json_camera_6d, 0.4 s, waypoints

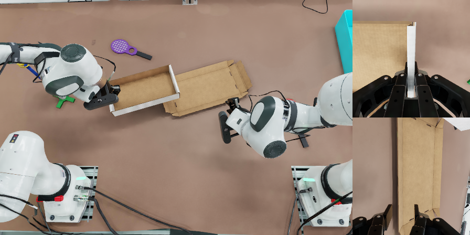R 225 -47 1001, -19 -39 90, -23 -87 -43, 39. L -286 -77 1022, 5 33 94, -96 29 -5, 9. Camera 1036, -4 -33 -94
{"right": {"position": [0.225, -0.047, 1.001], "rotation": [-0.956, 0.283, -0.074, -0.226, -0.875, -0.429], "gripper": 0.039}, "left": {"position": [-0.286, -0.077, 1.022], "rotation": [0.290, 0.899, -0.328, -0.955, 0.291, -0.047], "gripper": 0.009}}

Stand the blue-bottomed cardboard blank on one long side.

{"right": {"position": [0.220, -0.048, 1.042], "rotation": [-0.955, 0.288, -0.073, -0.230, -0.872, -0.432], "gripper": 0.040}, "left": {"position": [-0.287, -0.076, 1.023], "rotation": [0.292, 0.900, -0.324, -0.955, 0.291, -0.051], "gripper": 0.000}}
